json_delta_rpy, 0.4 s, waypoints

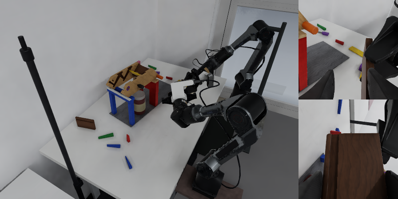R 229 -10 178, 33 89 -30, 5 31 95, 63. L 237 58 204, 43 -88 -22, -85 -47 21, 33. Camera -27 787 775, 38 -68 -63, -87 -49 0

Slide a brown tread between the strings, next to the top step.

{"right": {"position": {"x": 14.5, "y": -6.6, "z": -3.4}, "rotation": {"roll": -1.8, "pitch": -0.4, "yaw": -3.1}, "grip": 0.24}, "left": {"position": {"x": -5.3, "y": -19.2, "z": -14.3}, "rotation": {"roll": 1.7, "pitch": 0.7, "yaw": -2.9}, "grip": 0.36}}
